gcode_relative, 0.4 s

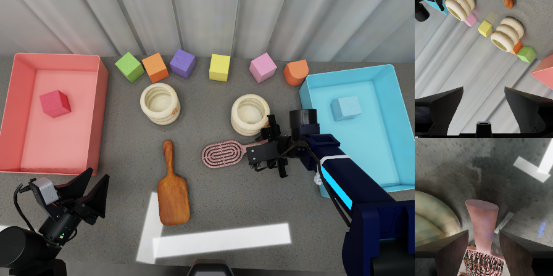R 459 -133 23, 16 45 -88, -93 -22 -29, 37. L 350 253 230, 86 -46 -21, 25 75 -61, 69. Camera 308 6 855, 20 2 -98, 2 -100 -2

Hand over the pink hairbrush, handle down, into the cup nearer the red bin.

T1 G91 G1 X0.2 Y0.1 Z0.0 A0.0 B-0.3 C0.0 S0.0
T2 G91 G1 X0.0 Y0.0 Z0.0 A0.0 B0.0 C0.0 S67.8
